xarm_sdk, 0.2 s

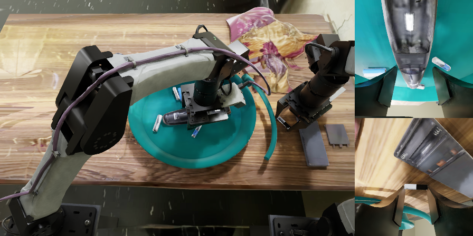R 290 -280 17, -1 0 -100, -79 -61 0, 43. L 294 -6 23, -1 2 -100, -97 -23 1, 72. Camera 7 -1 599, 43 5 -90, 5 -100 -2
right.set_servo_cartesian([289.9, -279.9, 17.1, 179.8, 0.3, -52.1])
right.set_gripper_position(422)
left.set_servo_cartesian([294.1, -5.7, 22.9, 179.5, 1.3, -76.5])
left.set_gripper_position(700)

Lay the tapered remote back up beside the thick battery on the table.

right.set_servo_cartesian([289.9, -279.9, 17.3, 179.8, 0.3, -52.1])
right.set_gripper_position(547)
left.set_servo_cartesian([296.1, -5.4, 24.9, 179.8, 0.9, -76.5])
left.set_gripper_position(310)
